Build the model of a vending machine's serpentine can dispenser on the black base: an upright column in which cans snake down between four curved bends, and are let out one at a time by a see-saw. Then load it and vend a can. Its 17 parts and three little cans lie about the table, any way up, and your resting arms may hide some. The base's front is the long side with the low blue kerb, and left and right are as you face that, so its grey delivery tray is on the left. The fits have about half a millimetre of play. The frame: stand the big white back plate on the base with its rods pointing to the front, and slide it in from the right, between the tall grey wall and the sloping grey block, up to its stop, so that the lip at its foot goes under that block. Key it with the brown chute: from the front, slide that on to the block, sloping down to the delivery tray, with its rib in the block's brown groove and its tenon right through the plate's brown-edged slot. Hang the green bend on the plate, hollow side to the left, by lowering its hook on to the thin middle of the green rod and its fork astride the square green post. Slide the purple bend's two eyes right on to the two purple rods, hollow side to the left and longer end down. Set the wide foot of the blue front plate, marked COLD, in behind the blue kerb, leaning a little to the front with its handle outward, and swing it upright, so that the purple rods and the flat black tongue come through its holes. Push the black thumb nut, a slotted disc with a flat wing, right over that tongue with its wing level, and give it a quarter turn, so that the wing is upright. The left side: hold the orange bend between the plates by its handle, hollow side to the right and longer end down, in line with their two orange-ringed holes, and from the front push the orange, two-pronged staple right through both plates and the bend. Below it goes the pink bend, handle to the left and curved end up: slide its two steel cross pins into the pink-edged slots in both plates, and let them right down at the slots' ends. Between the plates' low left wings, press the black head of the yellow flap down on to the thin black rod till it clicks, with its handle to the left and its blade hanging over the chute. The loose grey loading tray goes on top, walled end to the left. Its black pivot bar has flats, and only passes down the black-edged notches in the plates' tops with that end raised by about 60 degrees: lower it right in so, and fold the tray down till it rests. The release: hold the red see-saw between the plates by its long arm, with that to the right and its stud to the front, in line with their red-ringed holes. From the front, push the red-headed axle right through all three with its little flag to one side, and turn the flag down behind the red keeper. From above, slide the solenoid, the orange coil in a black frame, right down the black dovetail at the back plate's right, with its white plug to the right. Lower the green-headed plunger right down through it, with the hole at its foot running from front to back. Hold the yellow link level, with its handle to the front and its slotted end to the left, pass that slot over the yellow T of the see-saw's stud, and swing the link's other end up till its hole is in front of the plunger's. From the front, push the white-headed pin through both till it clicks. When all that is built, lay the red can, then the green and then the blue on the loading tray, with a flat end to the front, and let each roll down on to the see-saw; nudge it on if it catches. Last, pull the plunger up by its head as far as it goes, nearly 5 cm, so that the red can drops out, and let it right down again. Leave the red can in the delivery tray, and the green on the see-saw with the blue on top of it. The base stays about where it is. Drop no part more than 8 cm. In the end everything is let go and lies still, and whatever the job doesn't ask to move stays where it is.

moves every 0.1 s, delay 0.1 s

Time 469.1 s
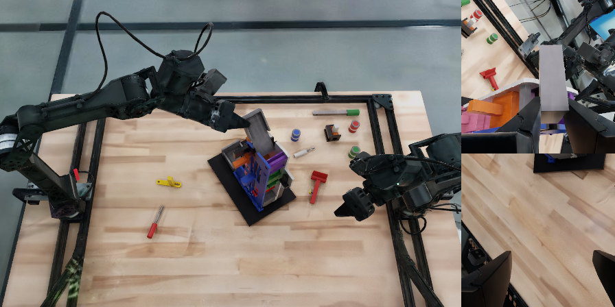C564 R563710314444581483566557549063 L509681352590542490529423443017

L499502501496501498490
L499502502496500498490
L499502502495500497490
L498504503494500496490
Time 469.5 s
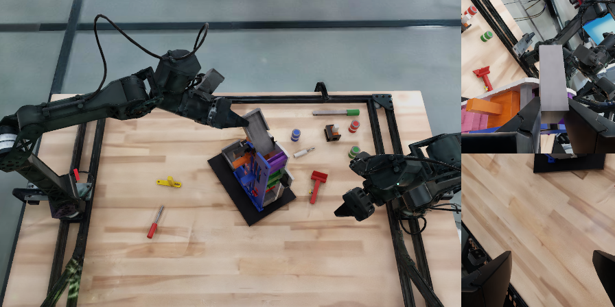C564 R563710314444581483566557549063 L508682353592537487526419448017

L498503501494501496490
L498503502494501496490
L499502501496500498490
L499502501496500498490
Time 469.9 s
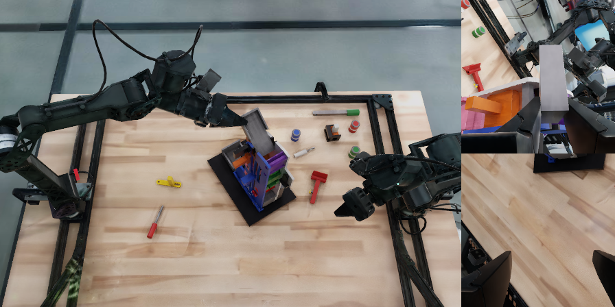C564 R563710314444581483566557549063 L508683354594531484521413455017

L499503501495500497490
L498504502494500496490
L498504503494500496490
L499504502494501497490
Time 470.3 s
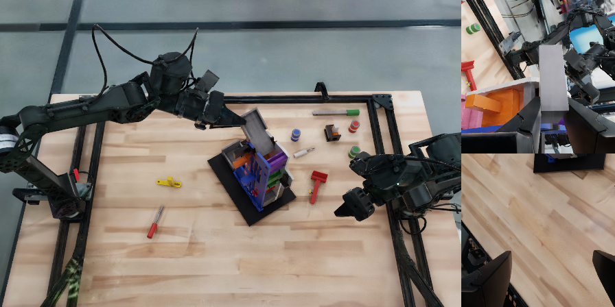C564 R563710314444581483566557549063 L507684354595526482518409462017

L499503501496501498490
L499502501496500497490
L499503501495500497490
L499504502494500497490
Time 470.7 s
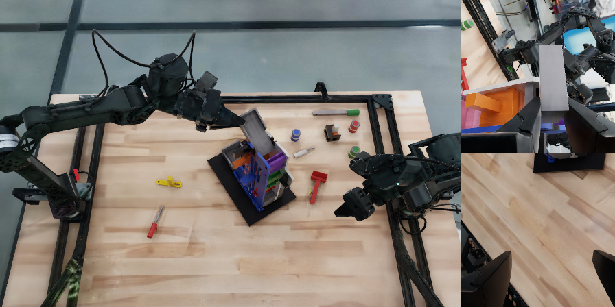C564 R563710314444581483566557549063 L507685355596521480514406468017

L499504502494500496490
L499503501494500496490
L499503501496500498490
L499502501496500497490
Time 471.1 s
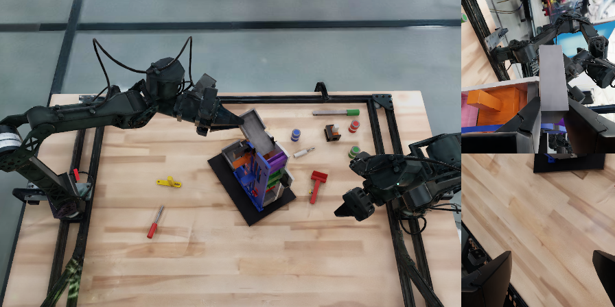C564 R563710314444581483566557549063 L507686356597515479509403476017

L499503501495501496490
L499503501496501497490
L499502500496500498490
L500503500495500497490
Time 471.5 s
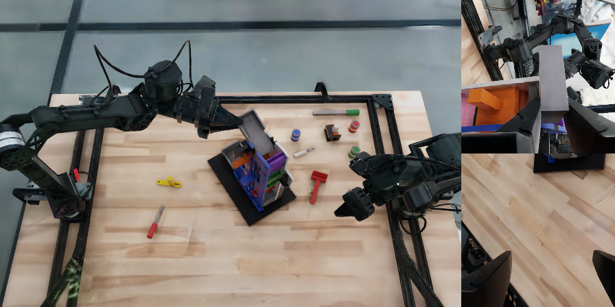C564 R563710314444581483566557549063 L506687356597510477505402481017

L500503501496500497490
L500502501
hold
hold
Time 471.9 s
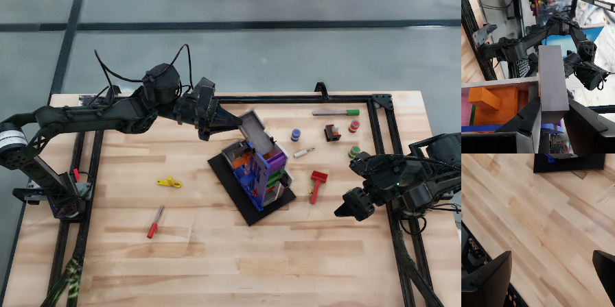C564 R563710314444581483566557549063 L506688356597506477502401486017

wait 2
R497504504499503498500 L500500500500500500517
R495507508499505495500 L500500499500500500517
R494509510499505493500 L500501499500500500515
R494509511500505493500 L500498500
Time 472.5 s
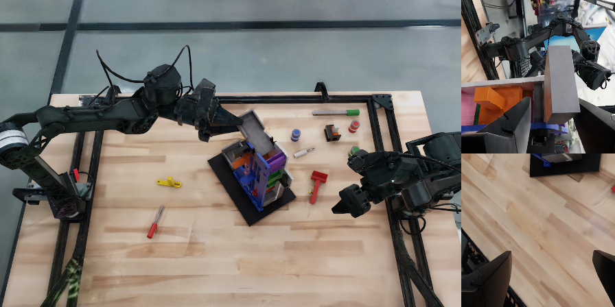C564 R562711316445582484570555545063 L506689356597507477504401486032

R496507508500504495500 L500497500
R497507508499504496500 L496498501
R496508510498504495500 L493498502
R496510511498505494500 L492499503
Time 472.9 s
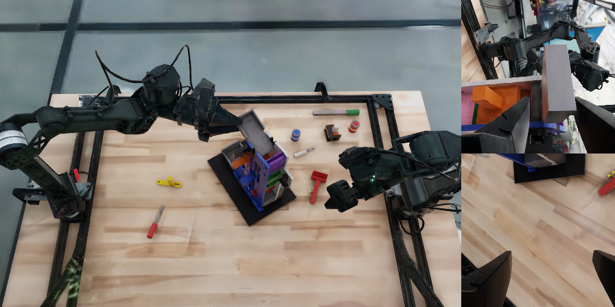C564 R560714320452587487577549540063 L506688356597506477503401486033

R496509510499505494500 L492499501
R497507508499504495500 L493500501
R497507509498504495500 L491500502500500501500
R497509511498505495500 L488500502500499502500
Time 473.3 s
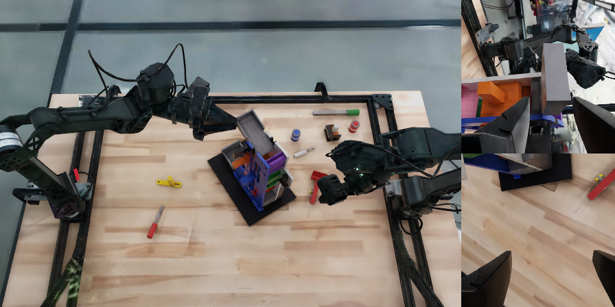C564 R559717323458590488583544534063 L503688357597506477503401486033

R498509511498505494500 L486500502
R498509511498505494500 L486500502499499502500
R498507509498504495500 L489500501
R498508509497505496500 L492501499499498503500
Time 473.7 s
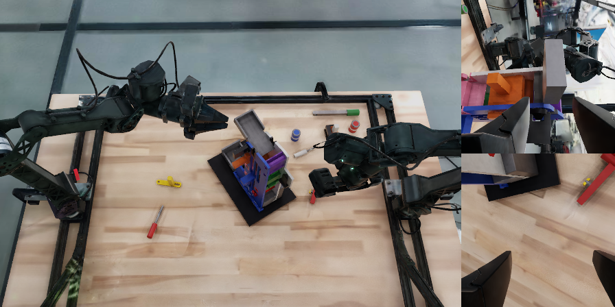C564 R558721327464592488588538527063 L497688358597508478506401487033

R499508510497505495500 L493503496498496506500
R499509512497505494500 L493504494497496507500
R499509512497506495500 L493504495497495507500
R499507509497504496500 L495503496498497505500
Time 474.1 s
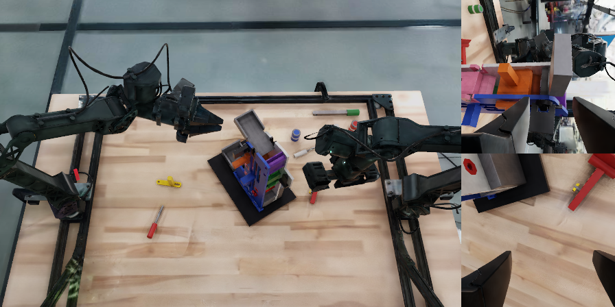C564 R557724331469594487593533519063 L494689356597515482514401490033

R500508509497504496500 L494504496499497505500
R500508510496505496500 L492505496499496506500
R501509511496506495500 L491506494498496507500
R501509511496506495500 L491506494498496508500
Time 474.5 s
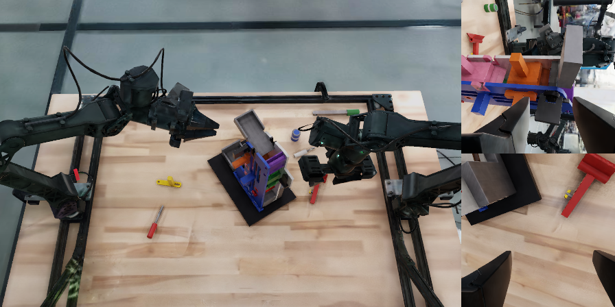C564 R557727335474595484595528511063 L492691354596523487522403493033

R501507509497504496500 L493505496499497506500
R501506509497504497500 L492504496499497505500
R501507510496505497500 L490505495499496506500
R502509511496506496500 L487507494500496508500
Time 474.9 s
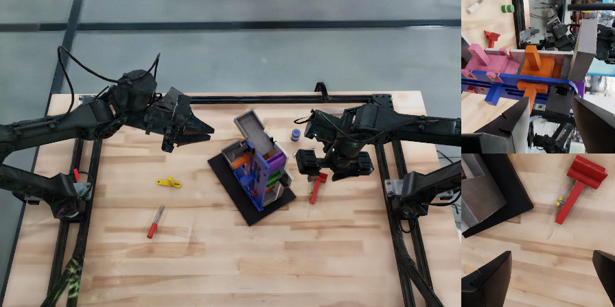C564 R558729339478596482597523504063 L488693352595531490531405496033

R502509511496505496500 L488508494500496508500
R502507508497504496500 L491506496500497505500
R502506508496504497500 L490505496500497505500
R502506508496504497500 L488505497500497506500
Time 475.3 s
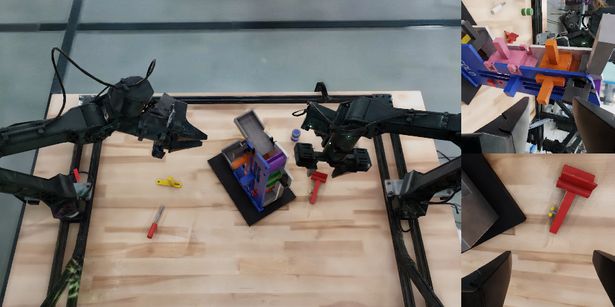C564 R558732342481596478598518496063 L484696350592540495540408497033

R503507509496505497500 L487506495500497506500
R502507509496505497500 L487506496500497506500
R502507509496505497500 L487507495500497507500
R502504506497503498500 L491504497500498505500
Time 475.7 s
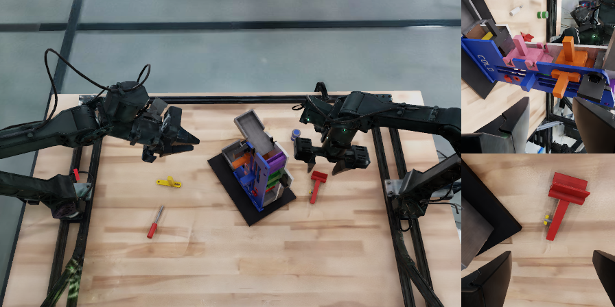C564 R559735346483595474598514488063 L479699348588548498548412499033

R502504505497503498500 L491504498501498504500
R502505506497504498500 L488505498501498504500
R503506507496504498500 L486505496501498505500
R503506508496504498500 L486506497501498506500
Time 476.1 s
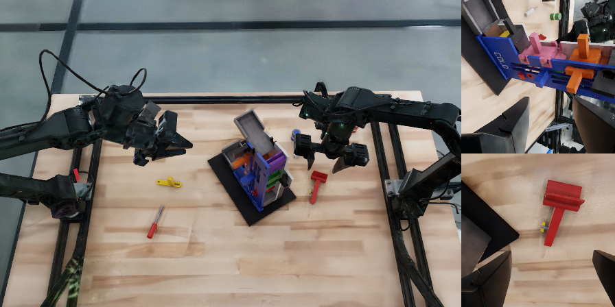C564 R560737348485594471598510483063 L474701347584554501554416500033

R504506508496505498500 L487506497501498506500
R503506507496505498500 L487505497501498506500
R503506506496504498500 L487505497501498505500
R503506506496504498500 L486504497501498505500
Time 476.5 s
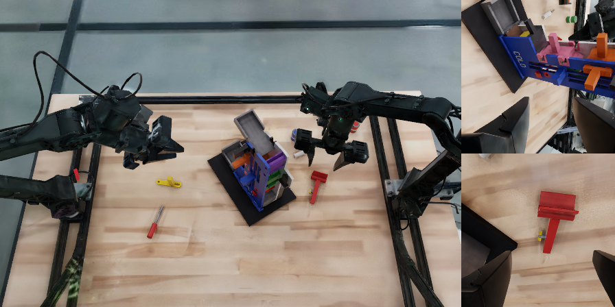C564 R561739351485593467597507476063 L468703346580560504561420500033

R504505506496504498500 L486505498501498505500
R504505506497504499500 L485505498502498505500
R504505506496504499500 L486505498502498505500
R503506506496504498500 L486505498502498505500
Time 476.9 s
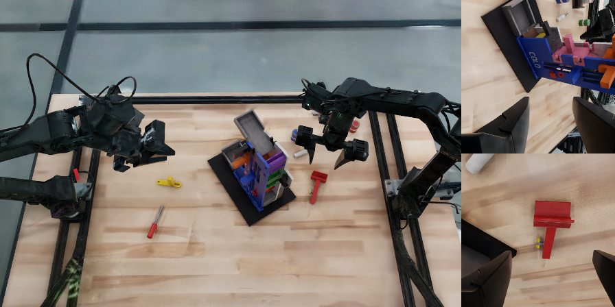C564 R563741353485592463595503470063 L463705345575566507566425500033

R502504505497503499500 L489504499501498504500
R501505502 L489503499501499504500
R501506500499501499500 L488504499501499504500
R500506498 L487504499502499504500
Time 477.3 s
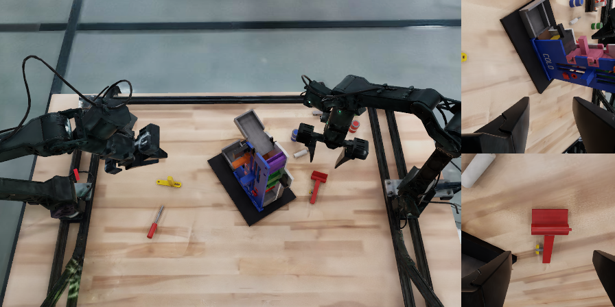C564 R563743355485591460594501467063 L458707344571570509571429500033

R500506498 L489503500502499504500
R500505499499501500500 L490503499501499504500
R500505499 L491502499501499503500
R500504499 L492501499
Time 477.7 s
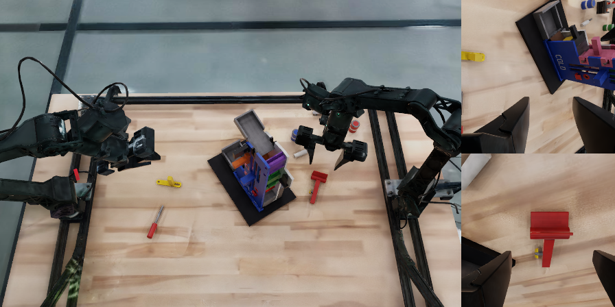C564 R563745354486590460594500467063 L453708344566574512574433499033

R500504499499501500500 L493501500501499502500
R500503500 L494502500
R500503500 L496502500
L496501499501499501500
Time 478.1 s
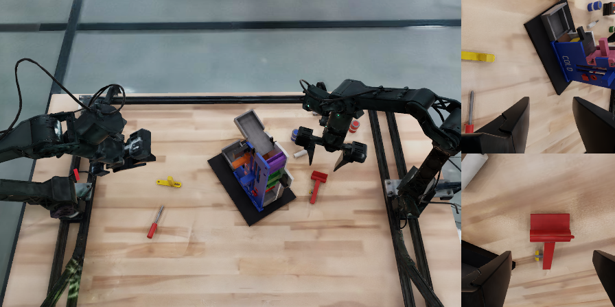C564 R563746354485590459594500466063 L450709343564575513576435499033

L495501500
L495501500501500502500
L495502500
L495501499501500502500
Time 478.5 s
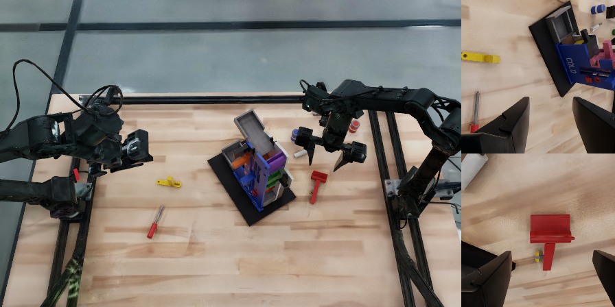C564 R563746354485590459594500466063 L448709344563577515577437499033

L496501500
L495501500501499501500
L495501500501499502500
L495501500
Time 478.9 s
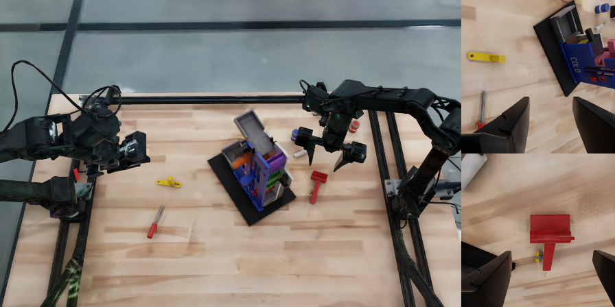C564 R563746354485590459594500466063 L447710343561578515579438498033

L495501500
L497501500500500501500
hold
hold
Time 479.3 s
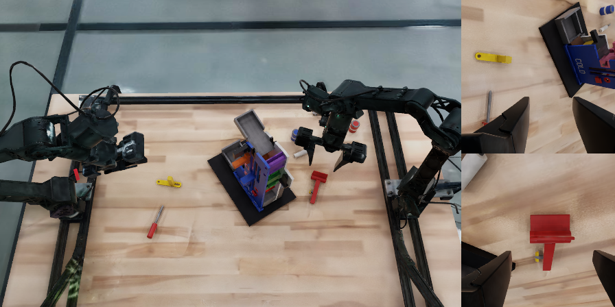C564 R563746354485590459594500466063 L445710343560579516580440499033

hold
hold
R499509496
R499516493
R499517492501500499500
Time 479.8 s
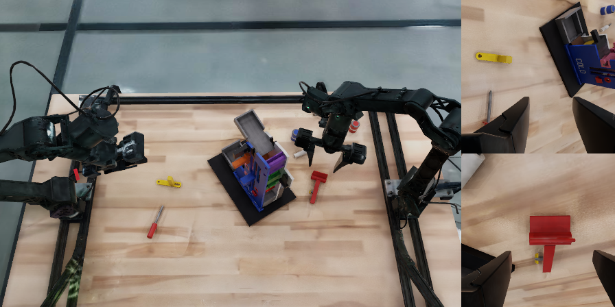C564 R563748353485590459594500466063 L445710343559579516580440499033

R499513494
R498511495
R500509497
R500507497
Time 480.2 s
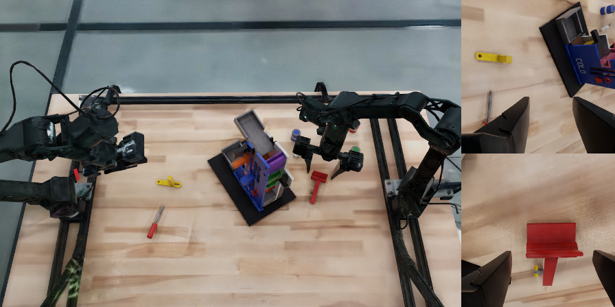C564 R562754351486591460594500466063 L445710343559579516580440499033

R500505498
R499504498
R500504498
R500505498
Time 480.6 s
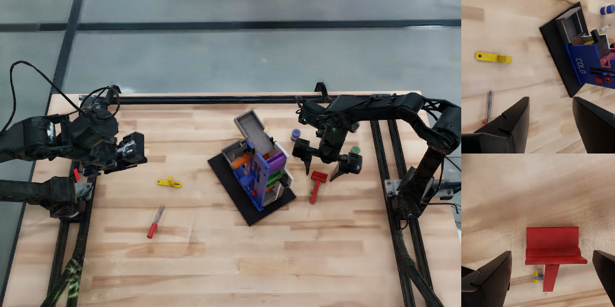C564 R562756350486591460594500466063 L445710343559579516580440499033

R500505498
R500505498
R500503498500500500460
R500501499500500500460
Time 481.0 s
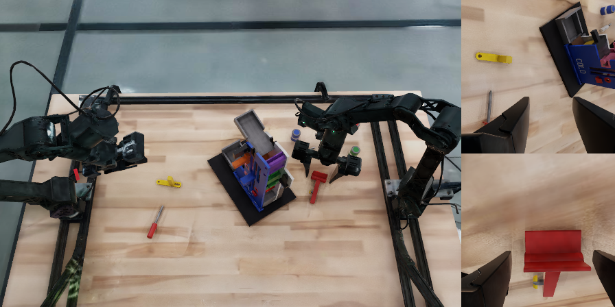C564 R562757349486591460594500466057 L445710343559579516580440499033

R500500500500500500460
R500500500500500500460
R500500500500500500460
R500500500500500500460
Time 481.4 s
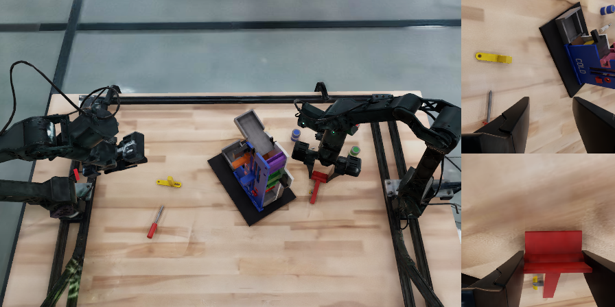C564 R562757349486591460594500466043 L445710343559579516580440499033

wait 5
R500492500
R501484500
R496476502503498502490
R492472504505496503490
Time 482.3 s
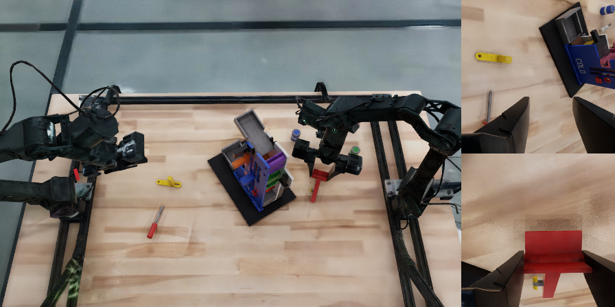C564 R562753349485591461594501466043 L445710343559579516580440499033

R485473508510494506490
R481477510513492508490
R480473511515492510490
R482466511515493511490
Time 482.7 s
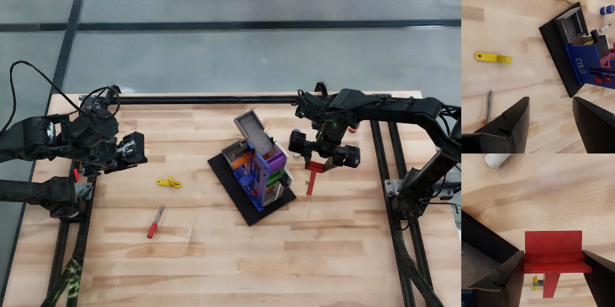C564 R556744352480594472596513475043 L445710343559579516580440499033

R487458510515495511490
R490453508515496512490
R495449505514498513490
R498447503513498513490
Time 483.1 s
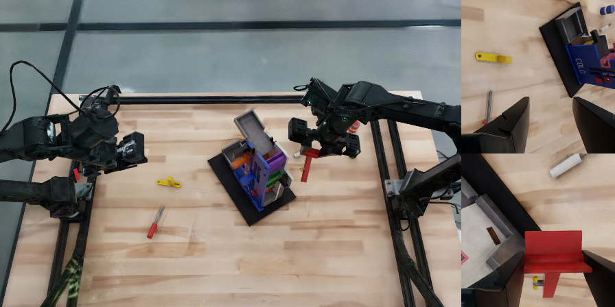C564 R551727356466593490593533486043 L445710343559579516580440499033

R500447495512497512490
R500448487511495512490
R495462477506491509490
R492476471503487506490
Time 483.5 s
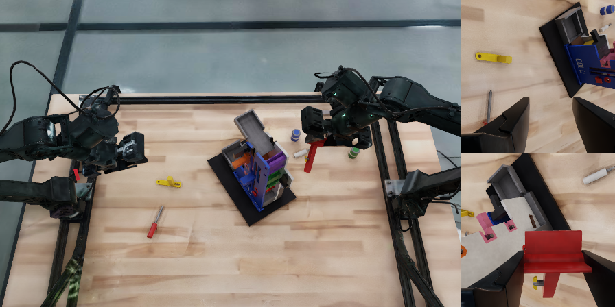C564 R550708354451587501587549498043 L445710343559579516580440499033

R492486473501488504490
R491490472500488503490
R489493467499486502490
R491496472499487502490
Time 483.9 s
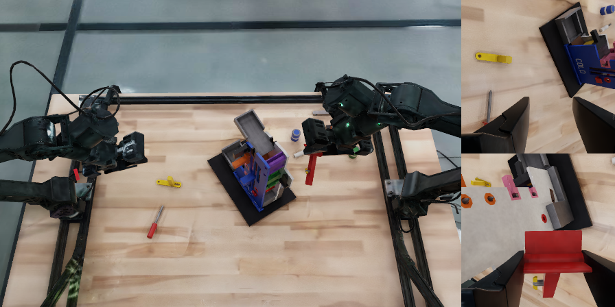C564 R547702343446584493583554513043 L445710343559579516580440499033

R493498472499487502490
R492498468499486501490
R493499472499488501490
R494498472499488501490
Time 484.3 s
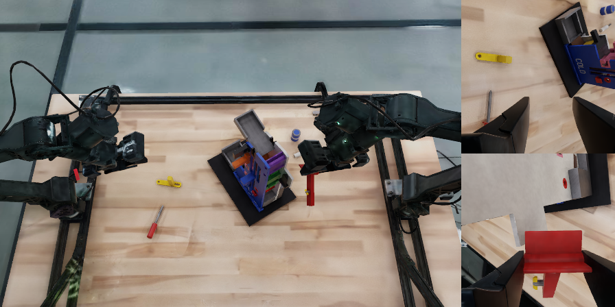C564 R544701331447583482578556527043 L445710343559579516580440499033

R494498467499486502490
R495498471500487502490
R493498472500488502490
R491496468501487503490
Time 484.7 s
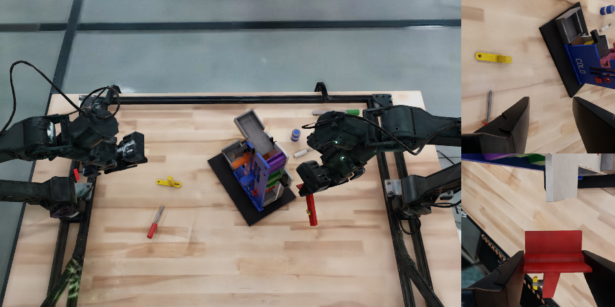C564 R541700320449581472571558539043 L445710343559579516580440499033

R492496471501488503490
R488495474501489504490
R482494474502489506490
R480493473502489507490
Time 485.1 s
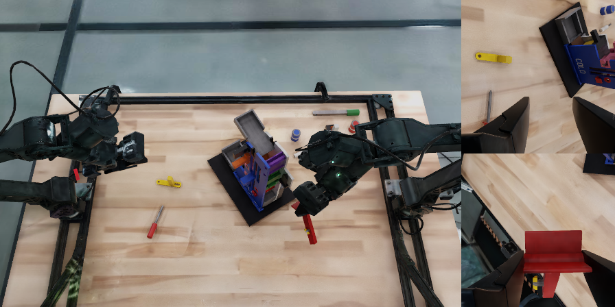C564 R537699309450579465561561551043 L445710343559579516580440499033

R476491478503492508490
R471489481504494509490
R469490482504495510490
R469490484504496510490
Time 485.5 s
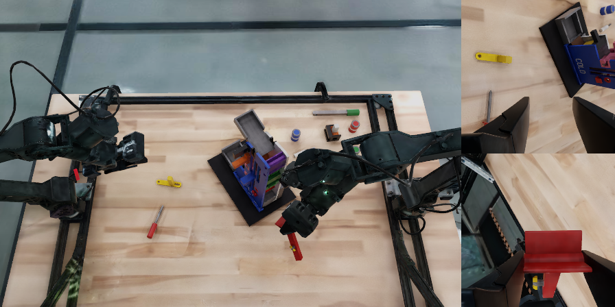C564 R527696300446575462547565560043 L445710343559579516580440499033

R468490486504498511490
R467490487504499511490
R466491488505499511490
R465491488506499511490
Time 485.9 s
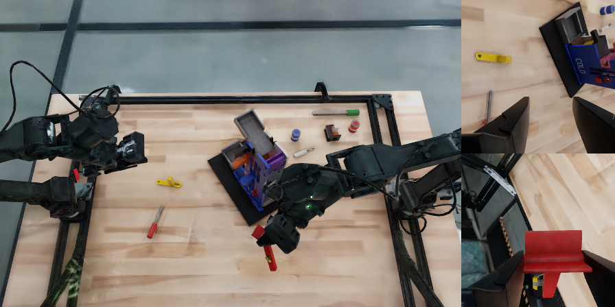C564 R513692294436568464536567565043 L445710343559579516580440499033

R466492489506500511490
R466497493509502511490
R466501496513504511490
R476508505516506508490
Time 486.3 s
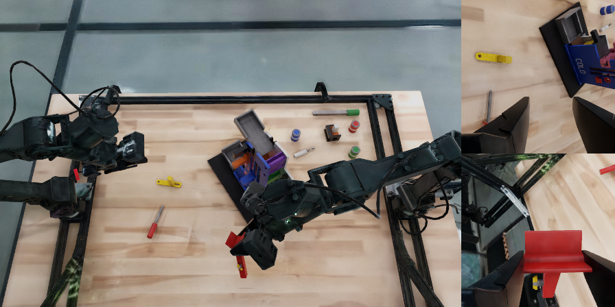C564 R499691291426561472526565572043 L445710343559579516580440499033

R486514513518507505490
R492519520518507502490
R495523522518507500490
R493522521514507500490
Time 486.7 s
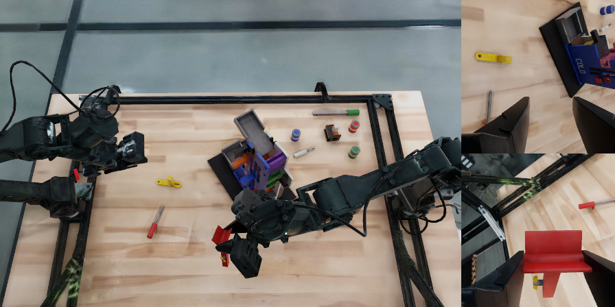C564 R493697296421561493529547583043 L445710343559579516580440499033

R491518516510505500490
R491514512507503500490
R493511511506503500490
R496507506504502500490
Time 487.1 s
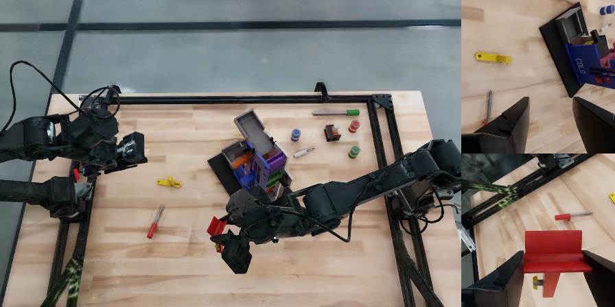C564 R490703303421561506534536587043 L445710343559579516580440499033

R496505504
R496505504501501500490
R496507505
R496505503502501500490
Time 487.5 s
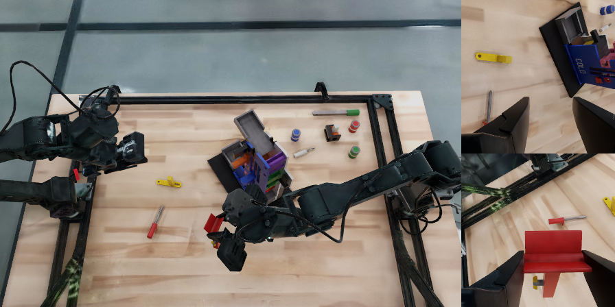C564 R488705305421560509535534587043 L445710343559579516580440499033

R496503503
R497504503
R497503503
R497504502501501500490
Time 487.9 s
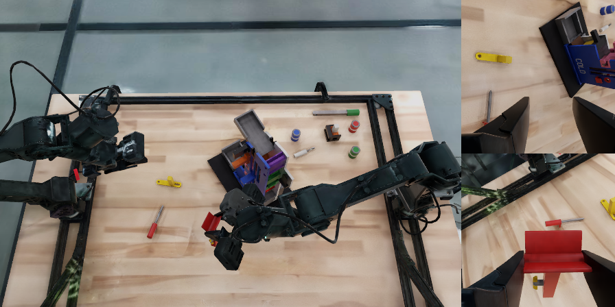C564 R487707306421560510536532587043 L445710343559579516580440499033

R498502501
hold
hold
hold
